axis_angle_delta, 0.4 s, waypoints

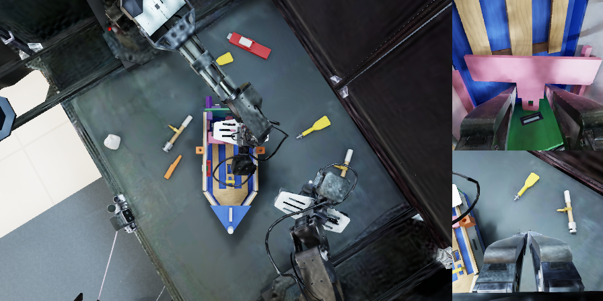R 154 -175 184, 49 34 -80, 58 -81 1, 0. L 77 59 49, -18 28 -94, -82 49 31, 31. Camera -4 -55 863, 5 8 -100, 85 -52 0

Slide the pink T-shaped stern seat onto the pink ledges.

right position: 0.0 0.0 0.1
left position: 0.1 -0.1 0.1; rotation: -0.71 -0.46 0.54 0.2; gripper: 0.0
